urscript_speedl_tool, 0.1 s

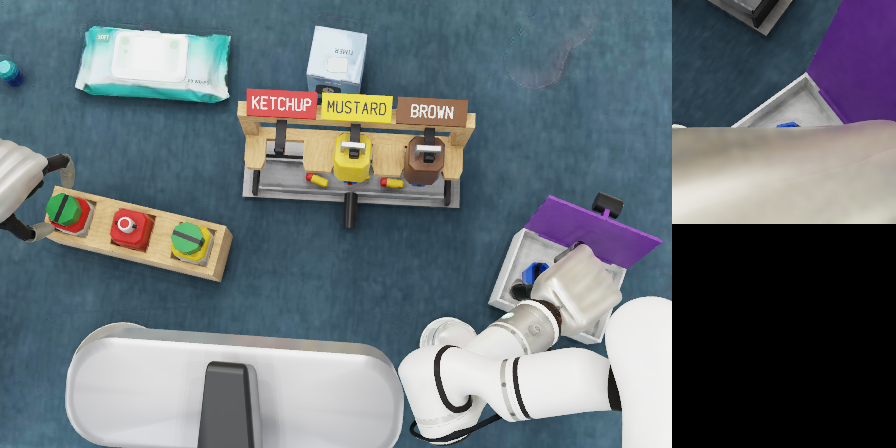R 259 1045 130, -28 86 42, 86 3 51, 49, tips -20 90 127, -34 136 146, -32 81 87, -42 81 67, -56 83 55. L -340 981 205, 37 92 -14, 37 0 93, 47, tips -3 90 126, 12 135 147, 18 80 84, 35 78 77, 50 82 63. Camera 1124, 0 98 18, 100 0 0

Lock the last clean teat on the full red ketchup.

speedl(in_tool([-0.029, 0.014, 0.028, -0.08, 0.01, 0.05]), a=5) # right
rq_move(139) # right
set_thumb([0.000, 0.000, 0.000]) # right
set_index([0.000, 0.000, 0.000]) # right
set_middle([0.000, 0.000, 0.000]) # right
set_ring([0.000, 0.000, 0.000]) # right
set_little([0.000, 0.000, 0.000]) # right
speedl(in_tool([0.000, 0.000, 0.000, 0.00, 0.00, 0.00]), a=5) # left
rq_move(122) # left
set_thumb([0.000, 0.000, 0.000]) # left
set_index([0.000, 0.000, 0.000]) # left
set_middle([0.000, 0.000, 0.000]) # left
set_ring([0.000, 0.000, 0.000]) # left
set_little([0.000, 0.000, 0.000]) # left
